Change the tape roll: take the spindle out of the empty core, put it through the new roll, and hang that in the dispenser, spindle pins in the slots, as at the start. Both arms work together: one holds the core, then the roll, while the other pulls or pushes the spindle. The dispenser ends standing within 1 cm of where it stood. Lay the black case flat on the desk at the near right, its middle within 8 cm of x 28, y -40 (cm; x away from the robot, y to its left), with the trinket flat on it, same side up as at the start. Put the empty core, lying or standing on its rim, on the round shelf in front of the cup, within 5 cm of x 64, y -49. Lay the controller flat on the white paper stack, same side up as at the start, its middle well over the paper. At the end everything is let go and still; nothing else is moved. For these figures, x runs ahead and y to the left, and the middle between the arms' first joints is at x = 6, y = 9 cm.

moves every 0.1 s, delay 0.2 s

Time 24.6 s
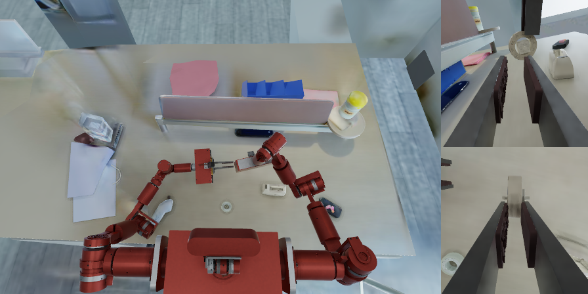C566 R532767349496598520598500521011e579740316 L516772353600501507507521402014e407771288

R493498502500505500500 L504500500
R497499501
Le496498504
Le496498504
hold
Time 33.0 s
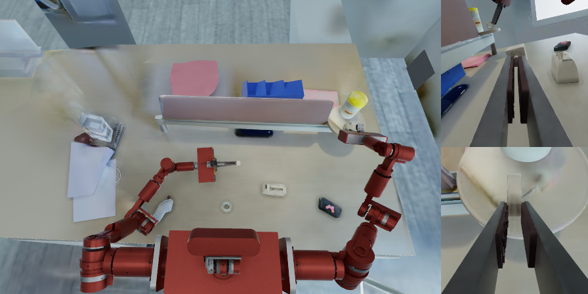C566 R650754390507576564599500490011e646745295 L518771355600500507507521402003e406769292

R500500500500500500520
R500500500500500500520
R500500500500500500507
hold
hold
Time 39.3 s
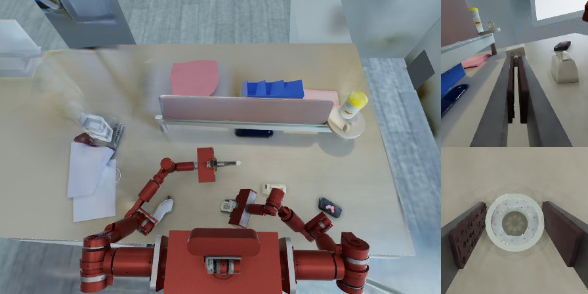C566 R505797309446582520535500594049e597775278 L518771355600500507507521402003e406769292

R500496501 L500501500
R500491501 L501502499
R501483500 L501500499
R500475500 L500498500500499501500
R501471502499501502500 L500497500500498501500
R502469504498503503500 L500498500
R508477513491509509500 L500497500500498500500
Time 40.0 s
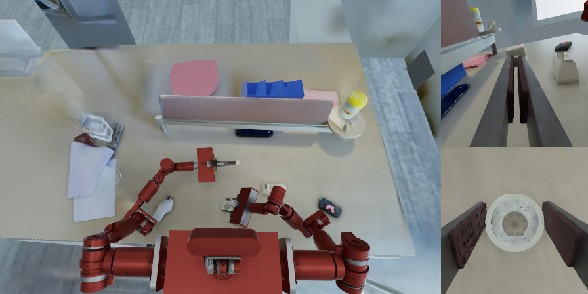C566 R506789309446582520536501593049e594774281 L518770355600500508508520402003e406770292

R514486521484514515500 L500497500500497500500
R519490526481517517500 L500497499
R519489528481518519500 L500497499500498500500
R520490528481518520500 L500497500
R520490528480518520500 L500498500500498501500
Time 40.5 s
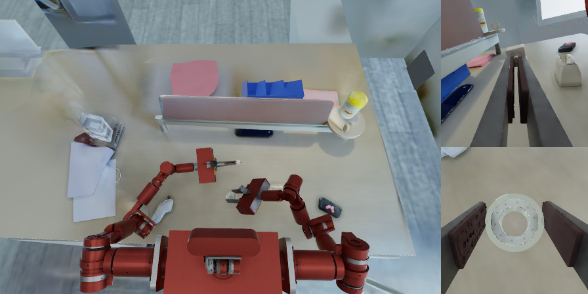C566 R512778319431571515551532580049e597775279 L518768355599501512512520403003e404771290

R519489528480518520500 L500497500501497501500
R519488528480518520500 L499497500
R518489528480518520500 L499497500500498500500
R517488528480518520500 L500497500
R519488529480518520500 L501497499500498500500
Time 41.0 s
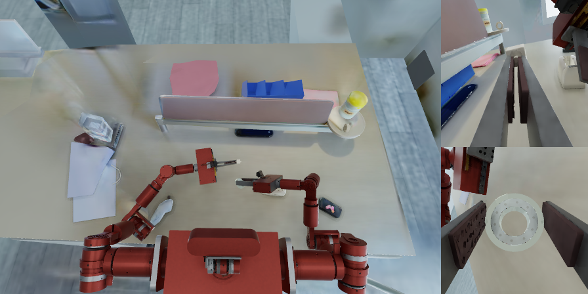C566 R523772335414547520551577539049e600778268 L518767355599501516516521403003e403772288

R520489529481518520500 L501497500
R519489528481518520500 L503498500
R519489529480518520500 L505496500500499500500
R515492525483515517500 L506498501
R509494520486513514500 L507500502
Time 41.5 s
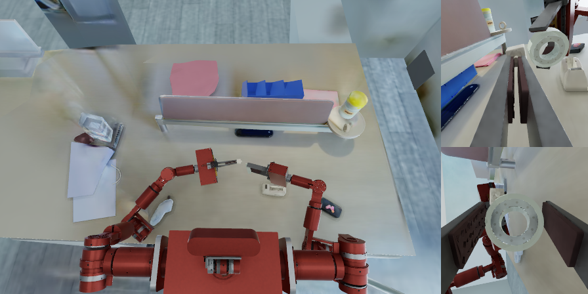C566 R533766350411523538521597492049e595779261 L519765355598502519518521404003e402772287

R498496510493507508500 L506500501
R488498501 L505499501
R490499499 L503500501
R495500499
R498500500
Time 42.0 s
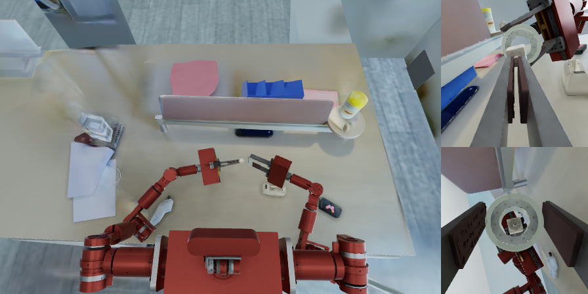C566 R534764357414515548502597474049e588778259 L522765355598502519519520404003e404772287

hold
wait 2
L502499498
L504498495
L506499498
L507500501
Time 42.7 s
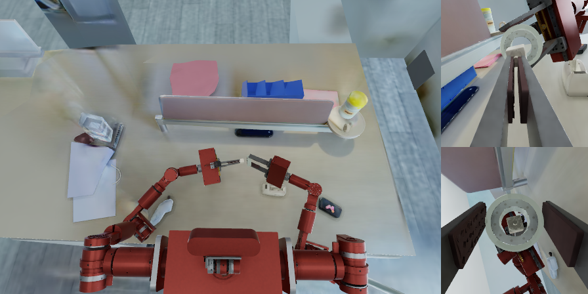C566 R533764357414515549502597474049e587778259 L522765355598502519519521404003e405772288

L505500501
L502500501
hold
hold
hold
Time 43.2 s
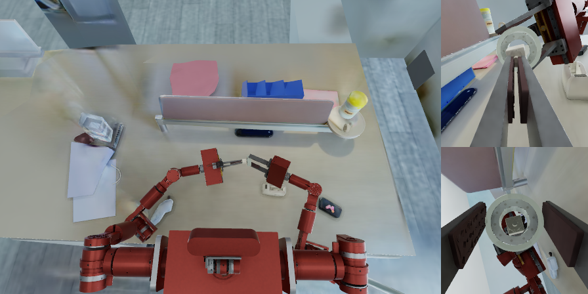C566 R533764357414515549502597474049e587778259 L525765355598502519519520404003e406772288

hold
L501500499
L501500498
L501500498
L501500500
L501500501
hold
L502500500
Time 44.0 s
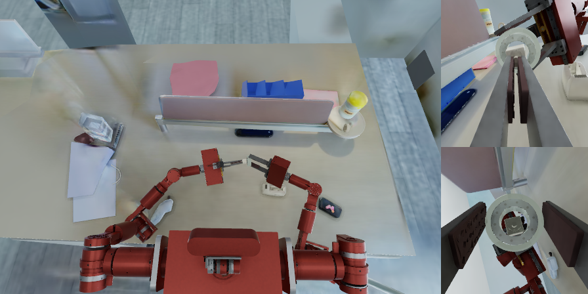C566 R533764357414515549502597474049e587778259 L525765354598502519519521404003e407772288

L502500501
L502500501
L503500500
L503500500
L502500500
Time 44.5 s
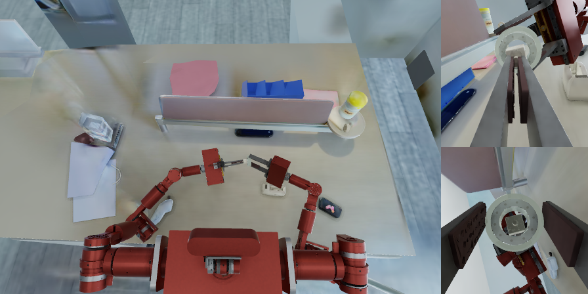C566 R533764357414515549502597474049e587778259 L526765355598502519519520404003e407772288

L502500500
L503499500
L503499500e496498504
L502500500e496498504
L502501500
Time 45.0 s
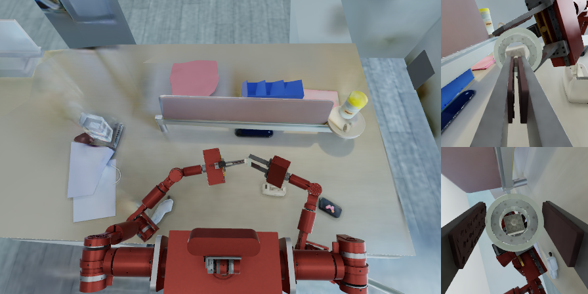C566 R533764357414515549502597474049e587778259 L528764355598501519519521404003e408771288

L503500500
L502500500
L502500500
L503500500
L503499500
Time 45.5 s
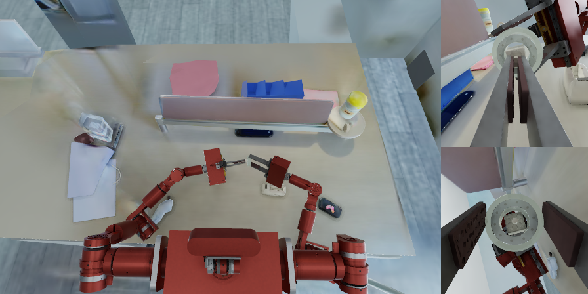C566 R533764357414515549502597474049e587778259 L529765355598502519519520404003e408771290

L502500500
L502500500
Le496498504
Le495498504
hold
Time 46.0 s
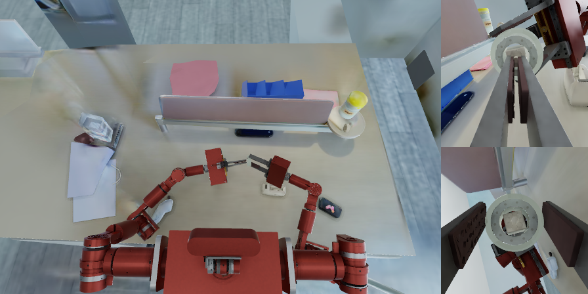C566 R533764357414515549502597474049e587778259 L530764355598501520519521404003e409771290

hold
hold
R500500500500500500520
R500500500500500500520
R500500500500500500507
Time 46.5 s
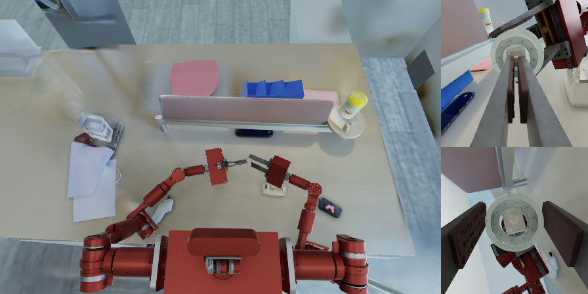C566 R533764357414515549502597474055e587778259 L530764355598502520519521404003e408770291

hold
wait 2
R507500501
R514499502
R518498502500499494500
R519498501500497489500
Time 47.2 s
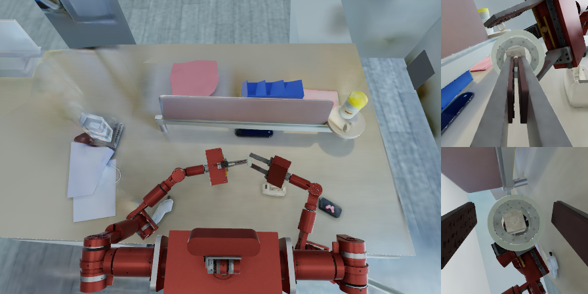C566 R535764357414514548502597474068e589778261 L530764355598502519519521404003e408770291

R513495500501492478500 L500502501
R506493499501489467500 L499504501500501500500
R505490501501488463500 L499507500500504500500
R505490502501488463500 L500509500500505500500
R501489500502488464494 L501506501
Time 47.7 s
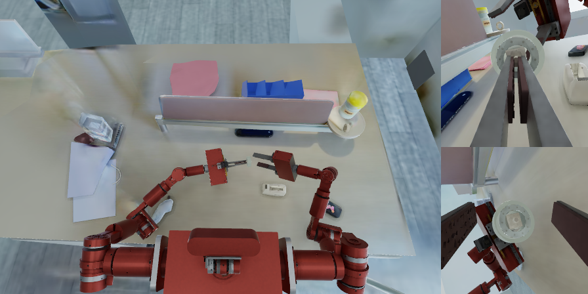C566 R541762356420548537542587476068e601772281 L530766355598502518517521404003e408770291

R496489497502487464494 L500502500500501500500
R491489496502487464488 Le496497505
R487492493501487463488 Le495497505
R484493493502488465488
R483494492502489467488
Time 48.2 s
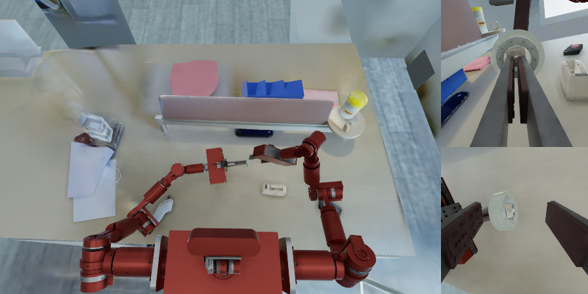C566 R539758354464591522592538494056e596746314 L530768355599501514513521403003e409769293

R487500493500493481488
R490504494499497492492e478498493
R499505500
R501504500
R501502500
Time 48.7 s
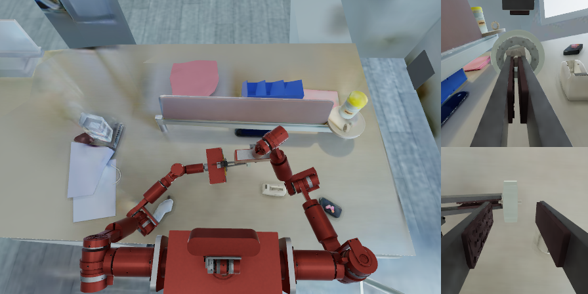C566 R534757352499598521600500507038e572734317 L530768355599501514513521403003e409768294

hold
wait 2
R497502498500501501493
R493504496500501501493
R496506498
R501507501
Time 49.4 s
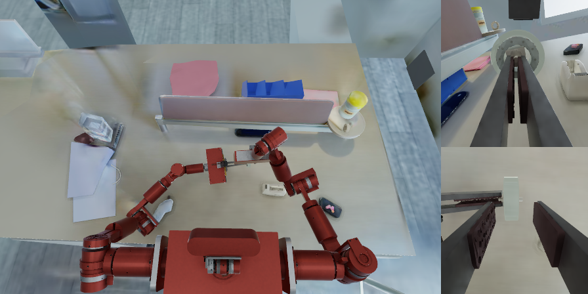C566 R533759352499598521600500507033e571735316 L530768355599501514513521403003e409768294

R502507501
R501507500
R500506500
R500505500
R500503500500500499493
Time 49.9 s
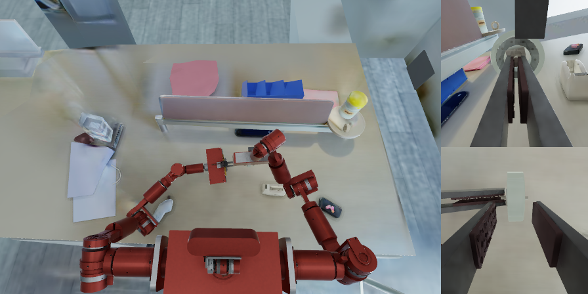C566 R533762351498598521600500507032e571737315 L530768355599501514513521403003e409768294

R500501500500500499493
R500499500501500500487
R500500500500500500487
R500500500500500500489
R500500500500500500491
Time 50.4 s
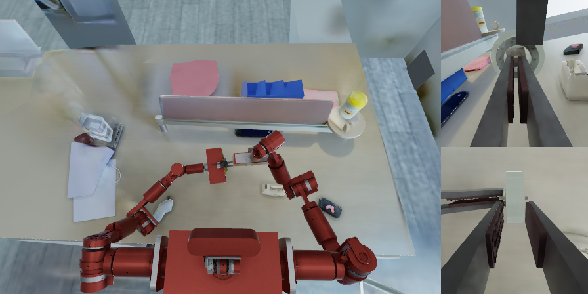C566 R533763351499598521600499507017e572738314 L530768355599501514513521403003e409768294

R500500500500500500491
R500499500500500500495
R500500500500500500495
R500500500500500500495
hold
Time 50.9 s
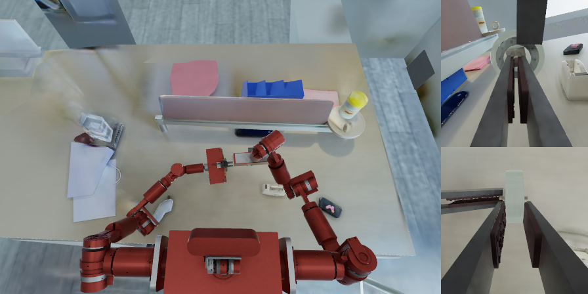C566 R533763351499598521600499507015e572738314 L530768355599501514513521403003e409768294

hold
hold
L500501500500500500514
L500500500500500500513
hold
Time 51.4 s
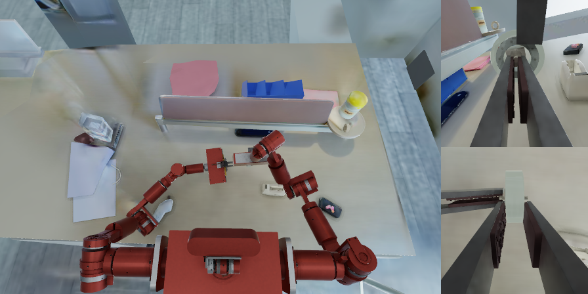C566 R533763351499598521600499507015e572738314 L530768355599501514513521403007e409768294

hold
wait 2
L497501500
L493502499499500500500
R502501498500498500490 L485501498
R504501496500496500490 L477500498
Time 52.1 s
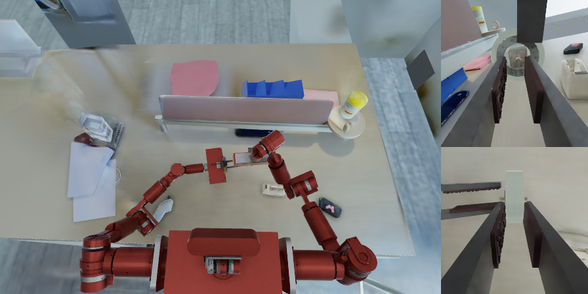C566 R533763351499598521600499507015e572739314 L529768355599502514513521403016e407769293

R511503493500489500490 L476500498
R517504491499483501490 L478500498
R523506489499479500490 L486500499
R526507487500476500490 L494500499
R527507487500476500490 L498500499
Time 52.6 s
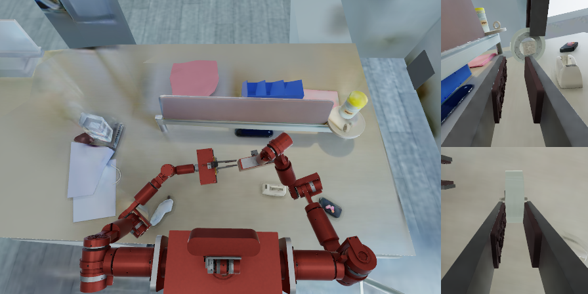C566 R538764348494598520596500528015e579742314 L519768354599502514513521403016e400769291

R527507487500476500490
R527507487500476500490
R527507487500476500490
R527506487500476500490
R526506486500476500490
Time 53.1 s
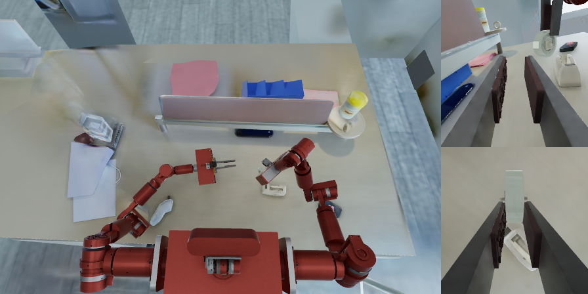C566 R552768341486598515572500569015e596748313 L518768354599502514513521403016e398769291

R526507487500476500490
R526507488500476500490e541500493
R525507487500477500490e541498493
R526507487500478500490
R519509491500484500490
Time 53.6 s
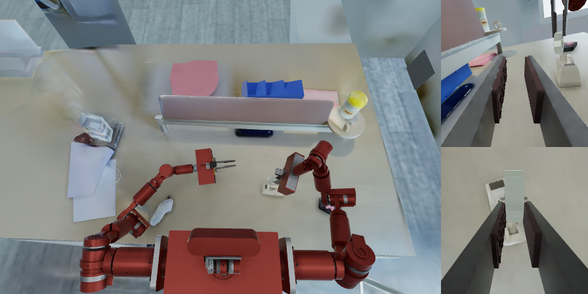C566 R566772333480598507532500595015e614751309 L518768354599502514513521403016e398769291

R513511493499490499490
R508510496500495499490
R504510499
R501507500
R500503500e507498499
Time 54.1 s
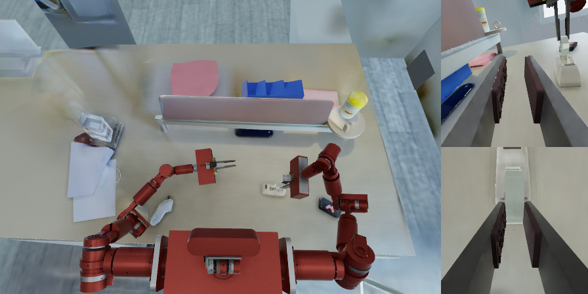C566 R574776329479598503510499600015e624752304 L518768354599502514513521403016e398769291

Re507496500
hold
hold
hold
hold
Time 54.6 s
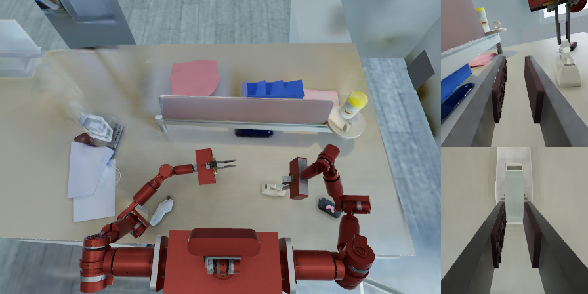C566 R574778329480598502510500600015e627752303 L518768354599502514513521403016e398769291

R500502501
R501505502
R501506501
R500507500
R500505500
R500502500
hold
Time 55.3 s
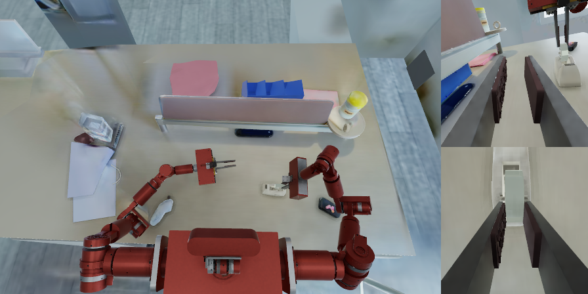C566 R574780330480598503510499600015e627753302 L518768354599502514513521403016e398769291

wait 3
R500503500
R500505499
R500506499
R500508499
R500505500
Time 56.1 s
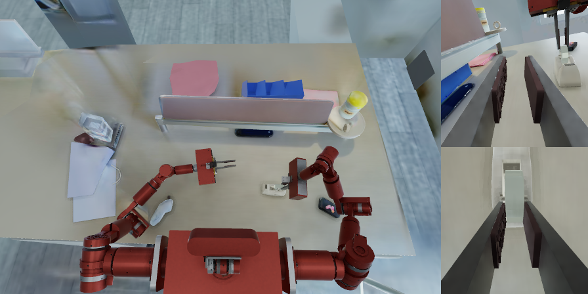C566 R574782329479598503510499600015e628754301 L518768354599502514513521403016e398769291

R500502500499501500490
hold
hold
hold
hold
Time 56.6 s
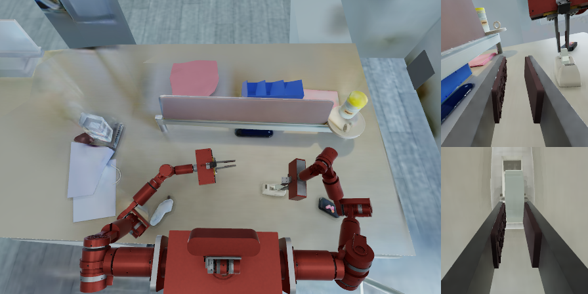C566 R574784329480598502510500599015e628755299 L518768354599502514513521403016e398769291

R500501500
R500502499
R500502500
hold
R500502500
R500503500
R500503500
R500502500
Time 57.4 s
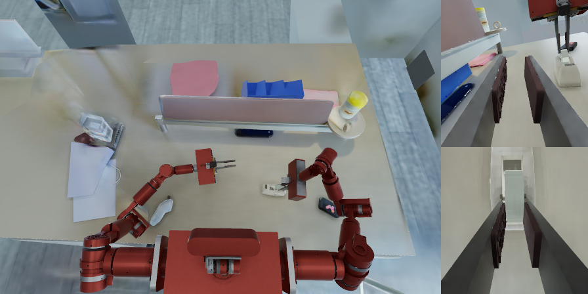C566 R574785329480598502510500599015e628755299 L518768354599502514513521403016e398769291

R500502500
R500503500
R500503500
R500502500
R500502500
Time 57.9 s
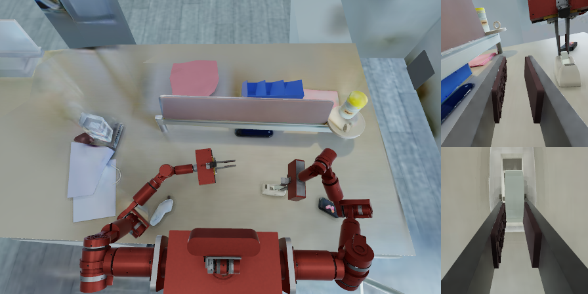C566 R574786329480598502510500599015e629756298 L518768354599502514513521403016e398769291

hold
hold
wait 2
R500500500500500500522
R500500500500500500522
R500500500500500500511
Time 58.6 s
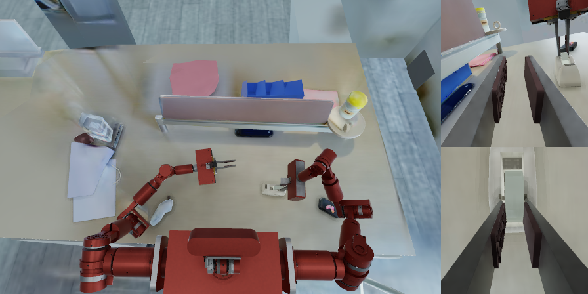C566 R574787329480598502510500599025e629756298 L518768354599502514513521403016e398769291

hold
hold
hold
R499496500 L497501501499499503540
R498492500501499501500 L494502501498499505540
R499485500 L483506501494497511540
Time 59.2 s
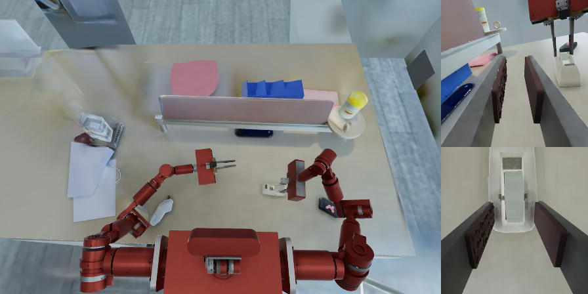C566 R574787329480598502510500599036e629756298 L517768354599503514513520403024e397769291

R500489500 L484505501493496510527
R500488500 L478506502493495514511
R500482500 L465512500485492522500
R500480500499501500500 L455514501484490528500
R500487500 L453514502483489530500
